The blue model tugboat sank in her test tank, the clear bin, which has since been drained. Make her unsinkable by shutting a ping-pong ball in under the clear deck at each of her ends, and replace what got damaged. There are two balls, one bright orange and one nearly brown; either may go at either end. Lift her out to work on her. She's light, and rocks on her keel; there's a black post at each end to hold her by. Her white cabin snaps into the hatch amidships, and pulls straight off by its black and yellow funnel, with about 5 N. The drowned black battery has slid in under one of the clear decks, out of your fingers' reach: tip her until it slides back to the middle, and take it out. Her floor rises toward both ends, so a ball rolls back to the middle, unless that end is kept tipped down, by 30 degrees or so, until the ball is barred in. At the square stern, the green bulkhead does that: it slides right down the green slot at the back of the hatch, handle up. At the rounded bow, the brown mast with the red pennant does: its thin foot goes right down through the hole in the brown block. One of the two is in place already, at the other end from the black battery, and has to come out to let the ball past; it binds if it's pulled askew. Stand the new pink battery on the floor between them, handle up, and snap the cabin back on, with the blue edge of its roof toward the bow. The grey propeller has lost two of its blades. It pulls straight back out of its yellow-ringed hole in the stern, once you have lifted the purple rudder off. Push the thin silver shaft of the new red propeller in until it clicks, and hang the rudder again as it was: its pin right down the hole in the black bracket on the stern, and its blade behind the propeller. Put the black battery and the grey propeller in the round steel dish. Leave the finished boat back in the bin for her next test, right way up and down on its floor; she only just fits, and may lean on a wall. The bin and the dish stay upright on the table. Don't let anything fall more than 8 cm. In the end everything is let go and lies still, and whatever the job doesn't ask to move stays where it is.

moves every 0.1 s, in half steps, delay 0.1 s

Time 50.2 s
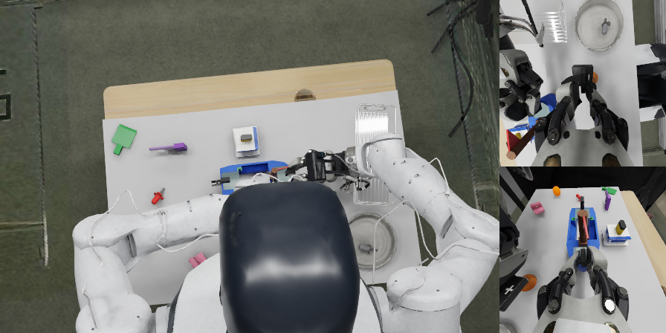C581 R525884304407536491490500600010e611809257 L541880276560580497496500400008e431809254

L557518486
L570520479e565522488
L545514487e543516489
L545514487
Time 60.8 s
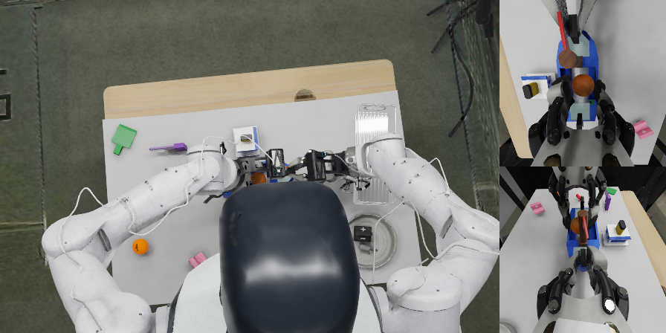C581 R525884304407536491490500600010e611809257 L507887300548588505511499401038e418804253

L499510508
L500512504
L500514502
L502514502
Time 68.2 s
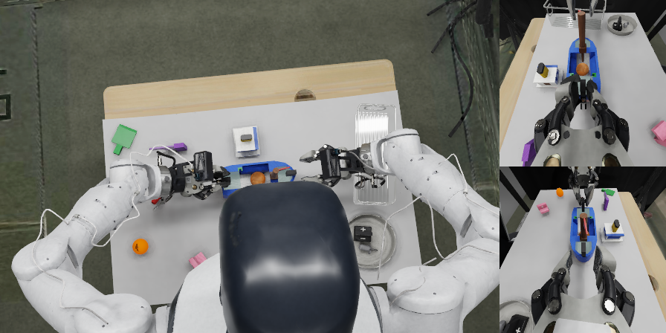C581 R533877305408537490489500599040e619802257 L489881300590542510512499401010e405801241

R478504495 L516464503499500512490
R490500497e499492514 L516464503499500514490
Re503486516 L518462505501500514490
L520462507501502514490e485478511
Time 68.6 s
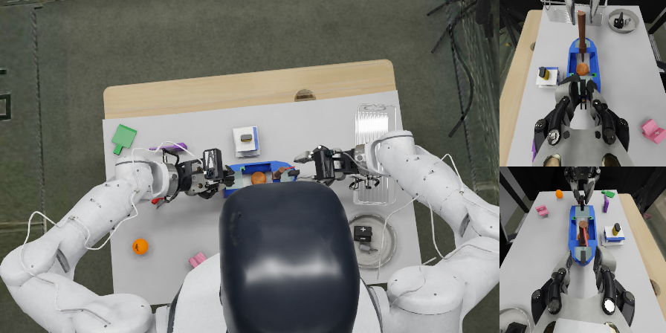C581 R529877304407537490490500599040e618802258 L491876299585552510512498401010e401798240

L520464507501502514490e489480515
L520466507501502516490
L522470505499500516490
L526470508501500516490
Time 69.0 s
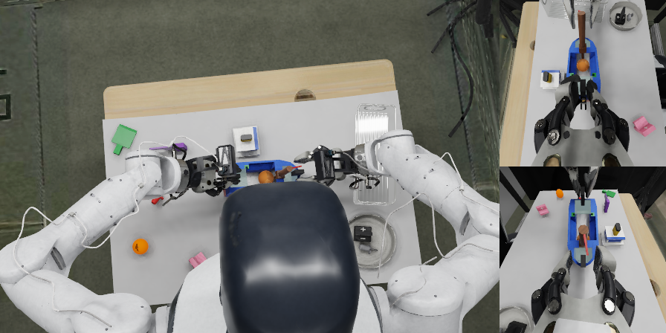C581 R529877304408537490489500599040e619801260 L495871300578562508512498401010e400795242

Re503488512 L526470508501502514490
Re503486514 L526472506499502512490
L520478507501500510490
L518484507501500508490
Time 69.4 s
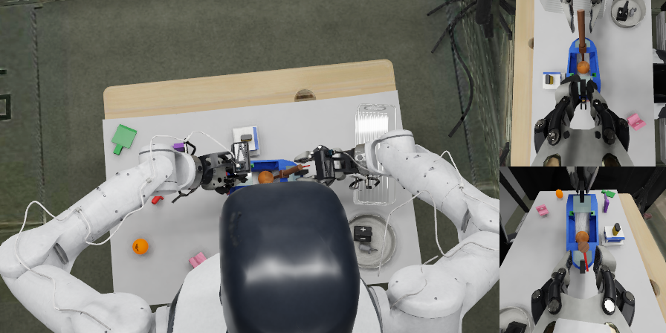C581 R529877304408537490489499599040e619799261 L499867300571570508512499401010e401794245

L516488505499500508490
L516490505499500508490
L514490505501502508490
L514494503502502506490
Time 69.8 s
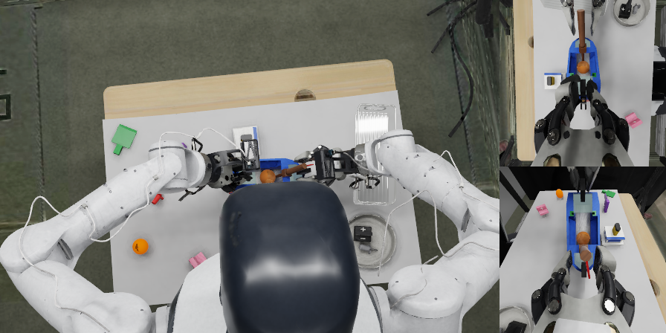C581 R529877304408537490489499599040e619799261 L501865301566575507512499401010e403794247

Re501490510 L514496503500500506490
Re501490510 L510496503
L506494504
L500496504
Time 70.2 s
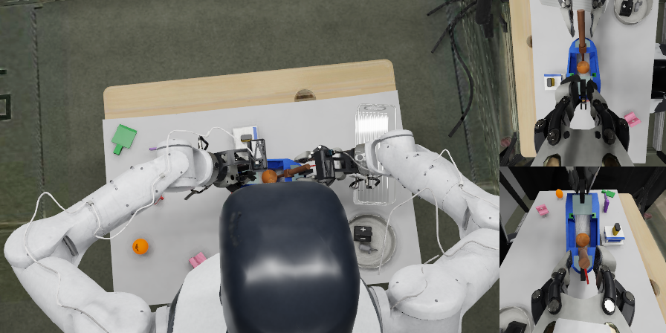C581 R529877304408537490489499599040e619798263 L503865301563577507512499401010e404795249

L500498502
hold
L500498502
L500496502
L500496502
hold
L500498504
L500498504
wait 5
R500500500500500498460
R500500500500500498460
R498496498500498500474
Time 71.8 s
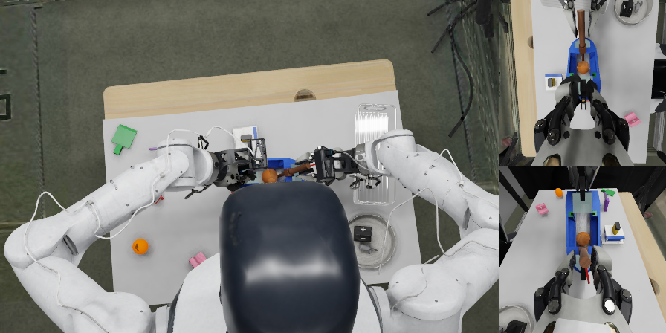C581 R530877305408538491490500599021e619798263 L503865301563577507512499401010e404795249

R498496498500498502486
R498498498500498502486
R496498498498500500486
R496500498
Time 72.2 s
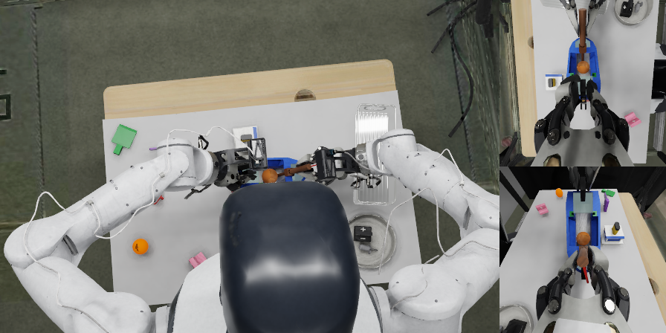C581 R530877305408538490489500599015e619798263 L504865302563577507512499401010e404795249

R496498498
R498498498
R498498498
R498498498
R498498498
R498498498
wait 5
R500494500
R504488500
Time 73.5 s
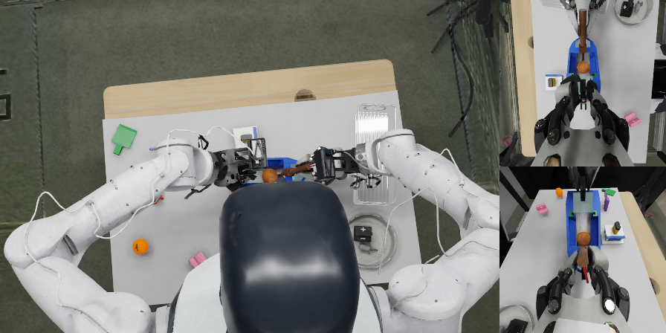C581 R530877304408538490489500599015e619797263 L504865301563577507512499401010e404795249

R510476501
R514464503
R516460505
R516460505
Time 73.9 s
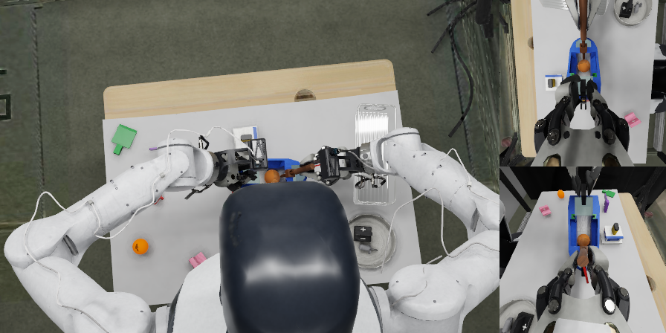C581 R533873304408538490489501599015e622795261 L504864301563577507512499401011e404795249

R512470505
R508480505e510480507
R504490504e503486510
R500496504
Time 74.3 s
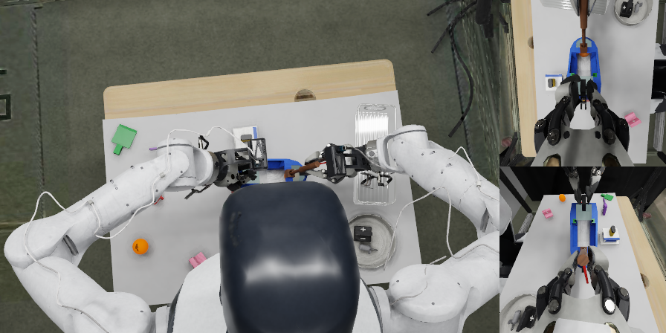C581 R535868305408538490489501599015e625791261 L504865301563577507512499401010e404795249

hold
hold
hold
R498504502
R494510502
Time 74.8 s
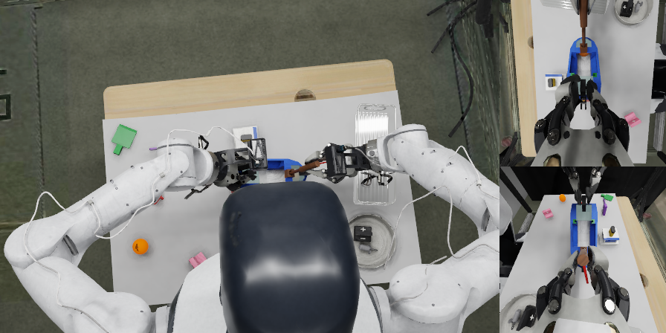C581 R535867305408538490489500599015e625790262 L503865301563577507512499401010e404795249

R494514502
R494516500
R494516498
R494518498
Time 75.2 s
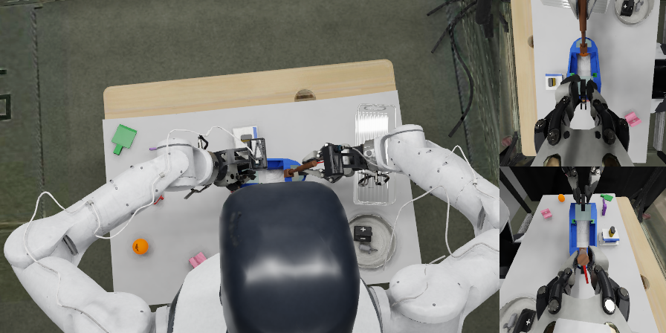C581 R533869305408537490489500599015e624792262 L503865302563578507512499401010e404795249

R496518498
R496518498
R496518498e491500513
R496518498e491500513
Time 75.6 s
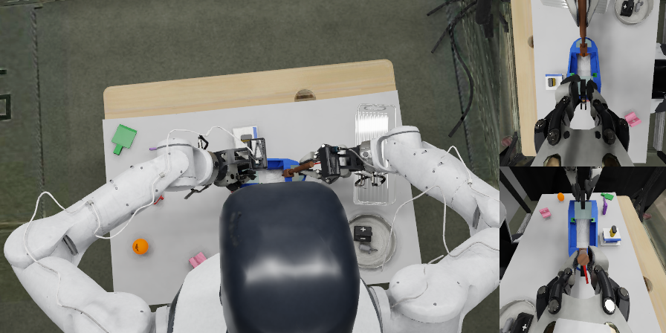C581 R532871305408537490489500599015e622793263 L503865302563577507512499401010e404795249

R496516500
R496518500
R496518500
R498516498
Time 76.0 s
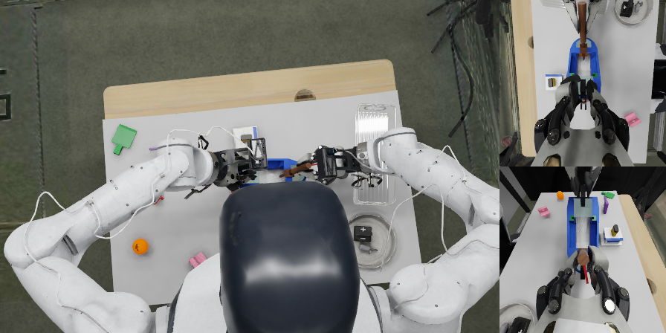C581 R530874305408537490489500599015e620794265 L504865302563577507512499401010e404795249

R498516498
R498516498
R500512498
R504508498
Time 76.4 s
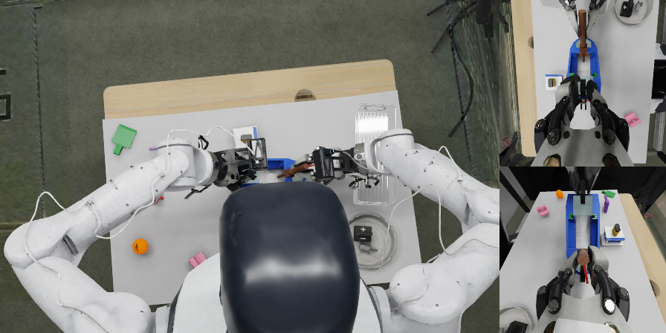C581 R529876304408537490489500599014e619795265 L504865302563577507512499401010e404795249

R504506500
R504506500
R504506498
R504506498
R504506498
R504506498
R504506498
R504504500
hold
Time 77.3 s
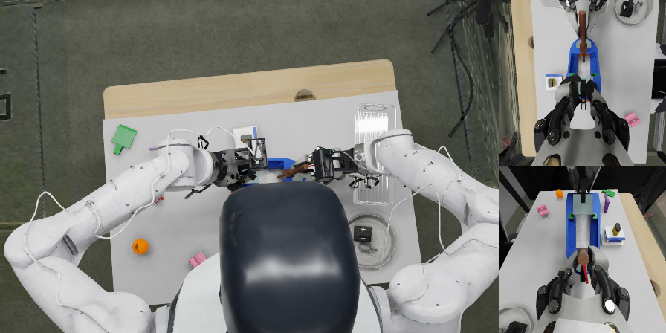C581 R529877304408537490489500599014e619796265 L504865302563577507512499401010e404795249

hold
R502502500500500500523
R502502500500500500523
R502502500500500500518
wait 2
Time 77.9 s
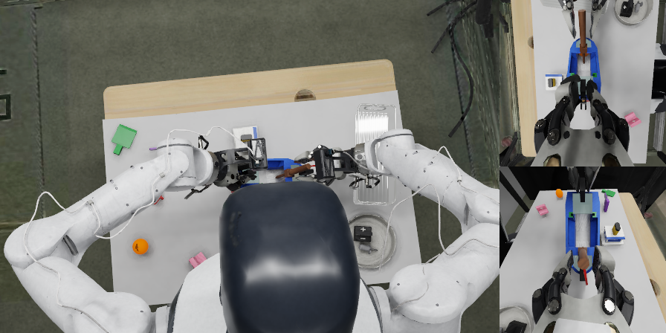C581 R529877305408537490489500599036e619796265 L504865302563577507512499401010e404795249

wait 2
R504498498
R508496501
R528482502
R546468505
R542446509
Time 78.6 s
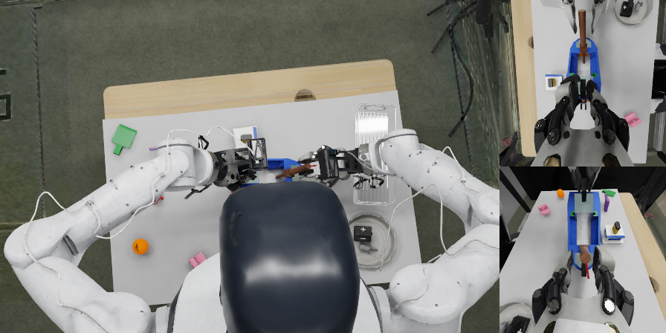C581 R533875304408537490489500599036e621794264 L504865302563577507512499401010e404795249

R524430508
R512428507
R504428506
R498424504
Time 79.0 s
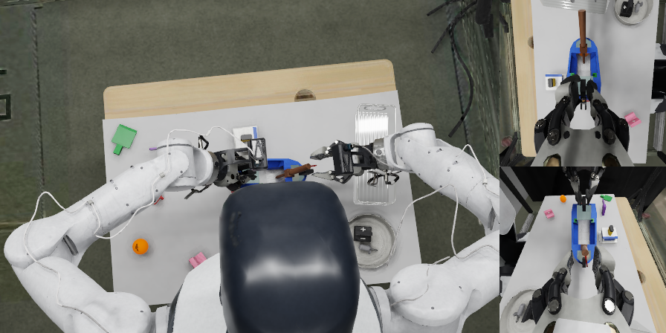C581 R538864305408538490489501599036e628786261 L504865302563577507512499401010e404795249

R494418504
R498444502
R496444502 L496504500500500498490
R496432500 L492506499500500496490
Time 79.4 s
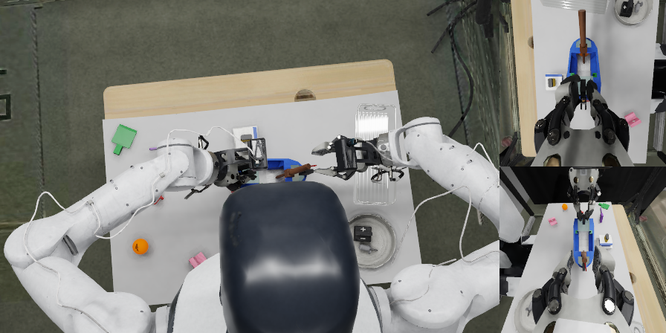C581 R538851305408538490489501599036e632780259 L504865301563577507512499401010e404795249

R494442504 L492506499
R494500504e497494512 L480518499503500486490
R490546499e484512523 L468528498504500474490
R492570497 L456540495499498478490
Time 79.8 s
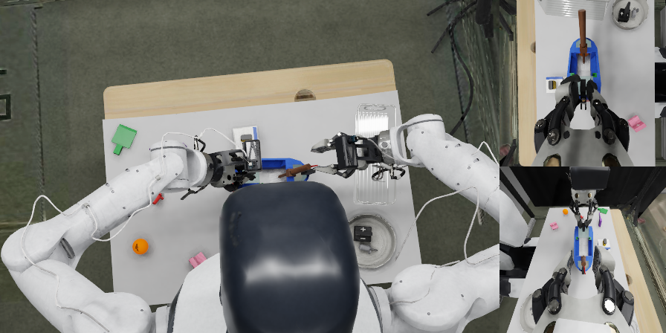C581 R536846305408537490489500599036e633778258 L502866301570571508511500401010e403795247

R492572499 L464534498499498482490
R492576497 L472528498501498482490
R494550498 L478520499501498490490
R494550498 L482518497499498492490
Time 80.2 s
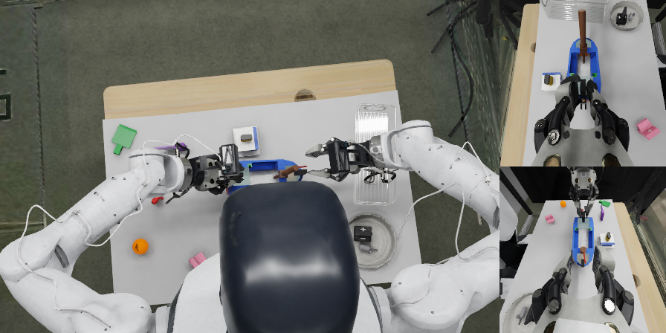C581 R535860305408537490489500599036e628784263 L495872301579561509511500401010e401796242

R494562502 L488516499501500488490
R492574495 L484524497501500488490
R496550496 L490516497501500492490
R486540497 L492514497501498492490
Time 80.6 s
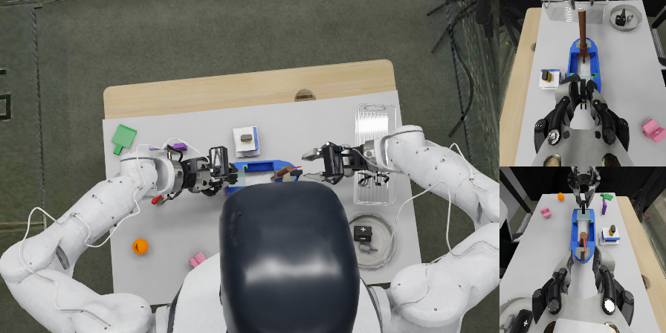C581 R533872305408537490489500599036e622791266 L492876300583554509511500401010e401797241

R480538499 L494512500501500490490
R476538494 L492518499501500492490
R484534497 L492514499501500492490
R488524499 L496510498500498494490
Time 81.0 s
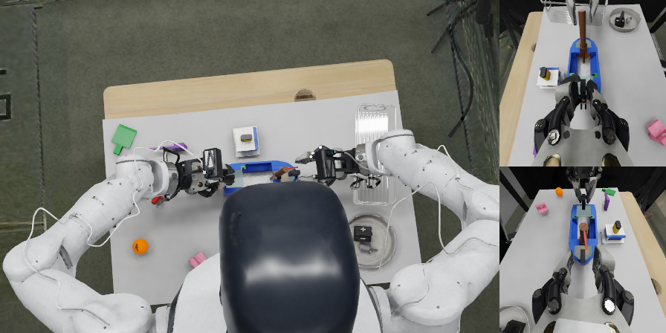C581 R530879305408537490489500599036e617795267 L491878300587549510511500401010e403798241

R488514497 L494512500498498494490
R486510497 L494512500501500492490
R486508499 L492512499500500494490
R486506499 L494510500500500494490
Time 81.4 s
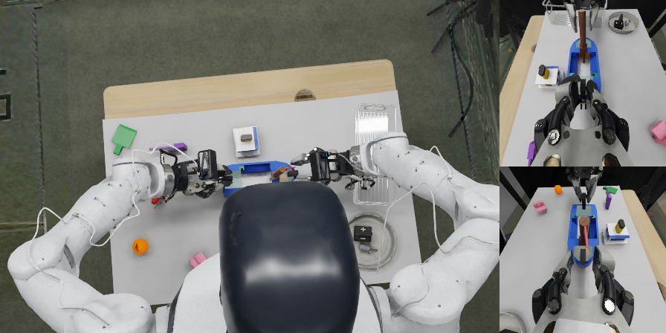C581 R527882304408537490489500599036e615798268 L490880300589544510511499401010e404800242

R488506501 L494510500500500494490
R492504501 L494512500500498494490
L494512500500498494490
L496508500
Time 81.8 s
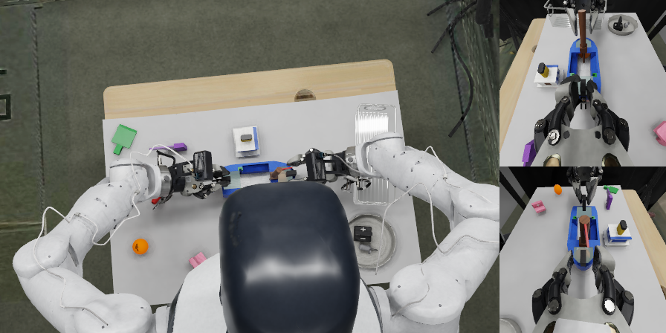C581 R525883304408537490489500599036e613799268 L488882300591540510512499401010e406801242

L498504500
hold
hold
R500498500500500498464
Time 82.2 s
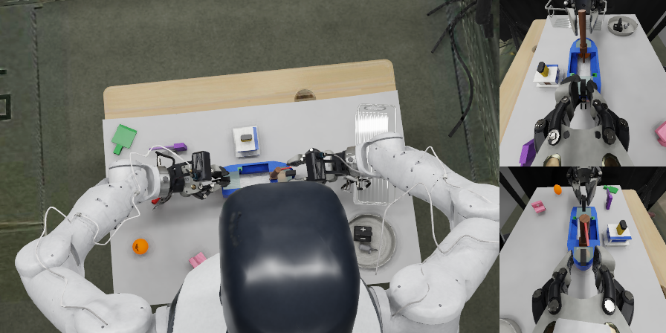C581 R525883304408537490489500599036e613799268 L488882300591539510512499401010e407801242

R500498500500500498464
R500496500500500502477
R500496502500500502491
R500496502500500500491
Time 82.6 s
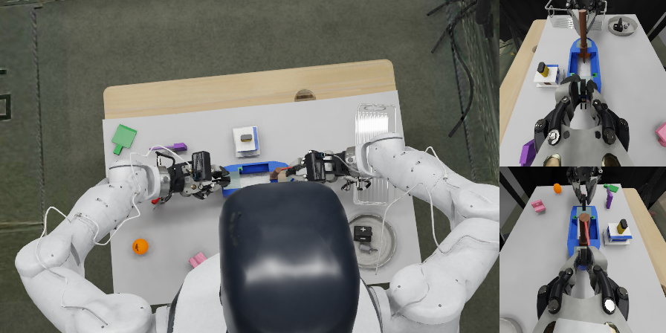C581 R525884304408538490489500599010e613799268 L488882300591539511512499401010e407801242

R500498502500500500491
hold
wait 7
L500502500500500500540
L500502500500500500540
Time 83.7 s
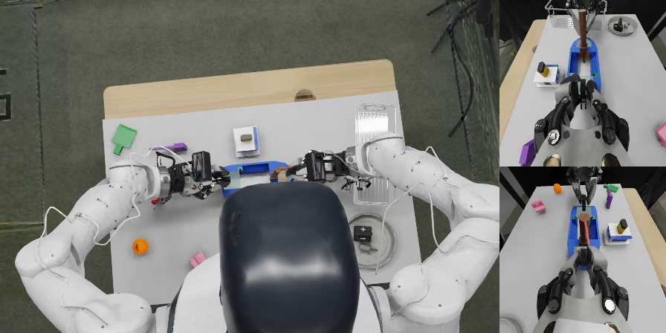C581 R525884304408538490489500599010e613799268 L488883300591539511512499401014e407801242

L502500500500500500540
L504496500500502498526
L504496500500502498513
L504496504500500498505
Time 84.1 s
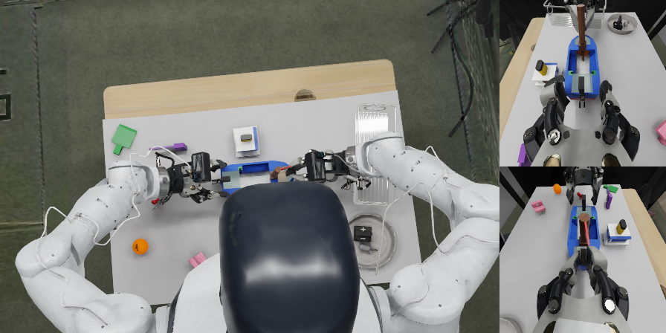C581 R525883304408538490489500599010e613799268 L488884299591540510511499401061e407802242

L504494504
L506494504
L506494502
L498490502
L492488501
L464484494502500502500
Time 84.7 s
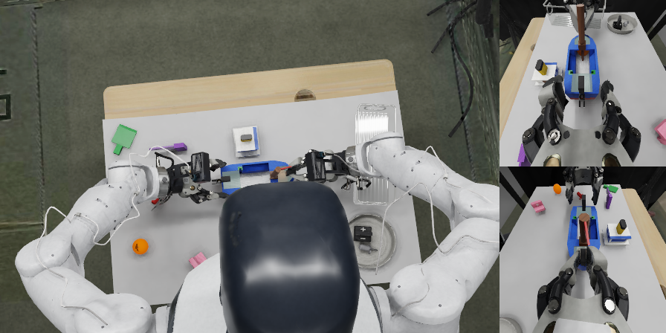C581 R525883304408538490489500599010e613798268 L487883299591540510511499401064e406801242

L445480486502500506500
L460486491
L467494482500500506500
L456500467497500512500
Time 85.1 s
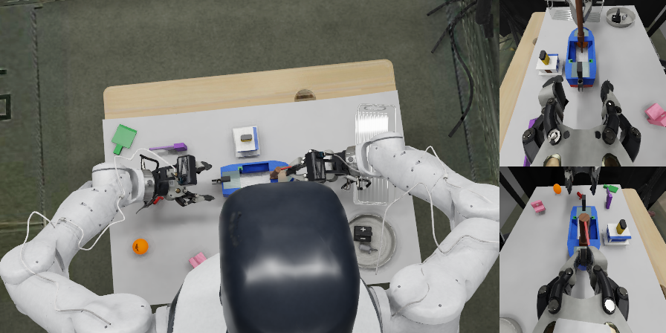C581 R525883304408538490489500599010e613798268 L479881297590543510512500401064e401797239

L444506464497500516500
L448506462499502516500
L451508461499502518500
L447510456499500518500
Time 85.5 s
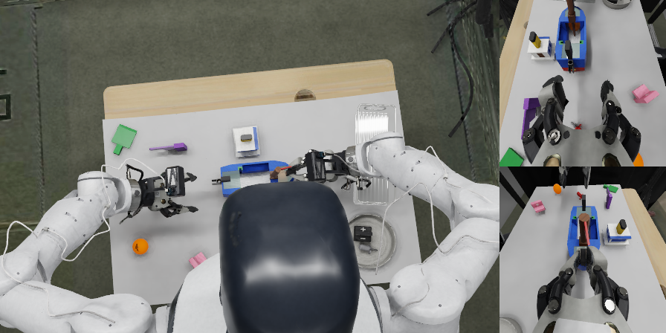C581 R525883304408538490489500599010e613798268 L467883289583555509511499401064e394791234

L449508456499500518500
L447510456499500520500
L449510458499500518500
L449510456499502518500
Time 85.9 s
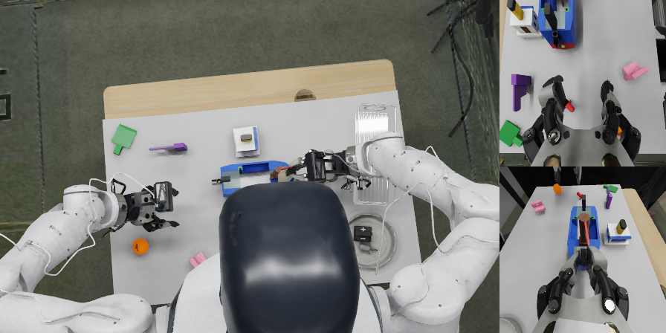C581 R525883304408538490489500599010e613798268 L455886281574566508511500401064e388784228

L449510456499502518500
L449510456499500518500
L449512456497500518500
L449510456497500518500
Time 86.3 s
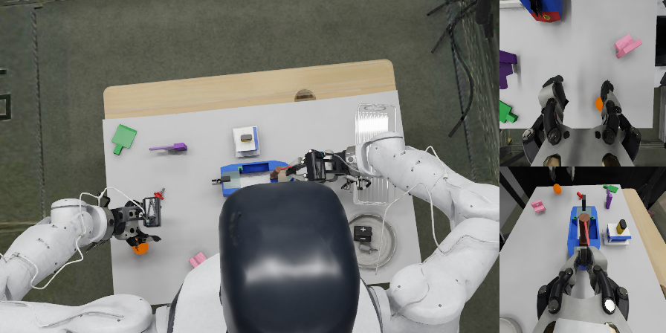C581 R525883304408538490489500599010e613798268 L443889271564577507510500401064e384778223

L454508463499500518500
L472506474499502510500
L481506481499502508500
L481510483499500508500
